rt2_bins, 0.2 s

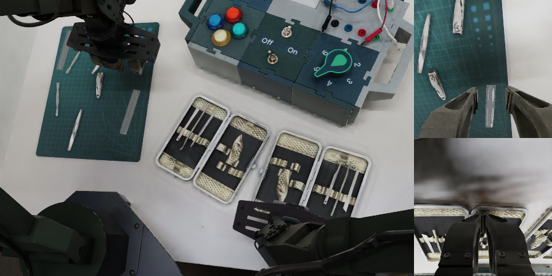R 74 -1 16, 29 1 -96, 22 97 8, 0. L 328 285 60, -2 5 -100, -20 -98 -5, 28. Camera -4 -1 712, 28 19 -94, 5 -98 -18

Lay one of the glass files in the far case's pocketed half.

0 127 128 128 128 128 128 255 139 148 128 127 127 131 149
